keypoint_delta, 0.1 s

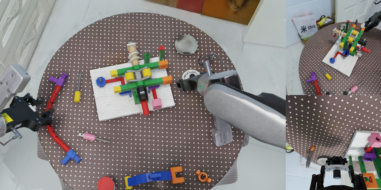R 130 969 371, -15 88 45, -95 0 -32, 52. L -233 889 269, 48 73 48, 71 0 -71, 31. Camera 1075, 0 95 32, 100 0 0

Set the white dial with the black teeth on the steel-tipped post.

R503438508433498488516498501 L500500500503500497497500503
